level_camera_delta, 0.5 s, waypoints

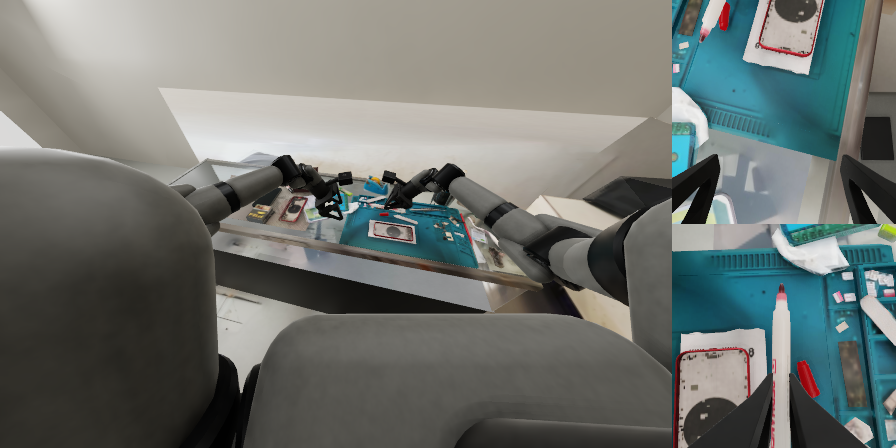R 197 468 554, -56 81 16, 28 0 96, 10. L 13 435 497, 60 80 1, 1 0 -100, 80. Base. Camera 544, 0 71 70, 100 0 0

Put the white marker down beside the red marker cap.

R470528511499500500490 L455491505500494501501 B500500501
